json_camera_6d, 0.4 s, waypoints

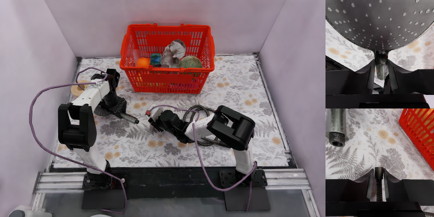R -42 57 1027, -66 -29 70, 58 -79 21, 24. L -208 26 992, -7 47 88, 47 -76 45, 31. Camera 947, -3 -51 -86
{"right": {"position": [-0.042, 0.057, 1.027], "rotation": [-0.484, -0.543, -0.686, 0.579, -0.787, 0.214], "gripper": 0.024}, "left": {"position": [-0.208, 0.026, 0.992], "rotation": [-0.881, -0.441, 0.172, 0.469, -0.762, 0.446], "gripper": 0.031}}

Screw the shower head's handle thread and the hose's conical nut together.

{"right": {"position": [-0.050, 0.057, 1.000], "rotation": [-0.672, -0.196, -0.715, 0.452, -0.872, -0.185], "gripper": 0.000}, "left": {"position": [-0.203, 0.022, 0.994], "rotation": [-0.874, -0.454, 0.174, 0.474, -0.719, 0.508], "gripper": 0.000}}
